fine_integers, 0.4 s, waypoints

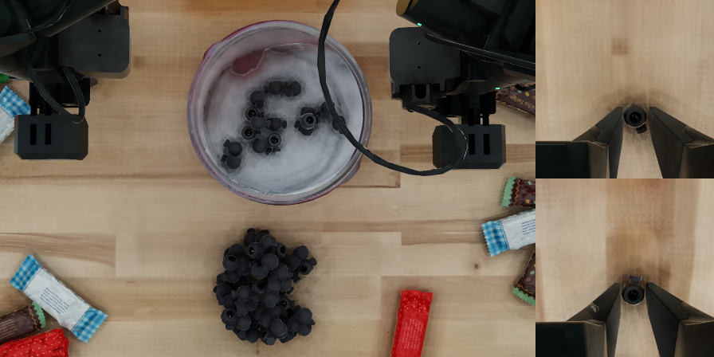R 111 -172 15, -2 20 -98, 100 1 -2, 17. L 121 172 15, -2 -21 -98, -100 1 1, 17. Camera 2 -1 713, 2 -1 -100, 0 -100 1
11093,-17230,1471,-20936,-21196,-1949,1669,12082,17157,1508,20971,-21068,2098,1728

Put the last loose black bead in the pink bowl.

11066,-17319,1923,-20848,-21162,-2131,0,12007,16932,2135,20948,-20945,2269,0
